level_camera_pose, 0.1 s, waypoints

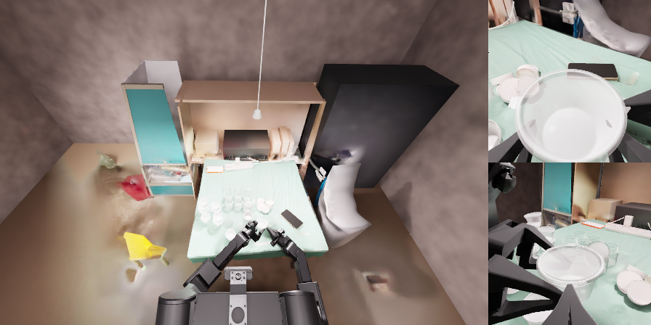R 165 1132 524, -70 3 71, 71 -2 70, 0. L 124 1153 550, 70 31 64, 68 -2 -73, 58. Camera 1305, 1 72 69, 100 -2 0
R541783381430503571571498570000 L531788387570531564568498427058

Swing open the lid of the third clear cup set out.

R541779381429500571571498571000 L531788388569531565569498427056
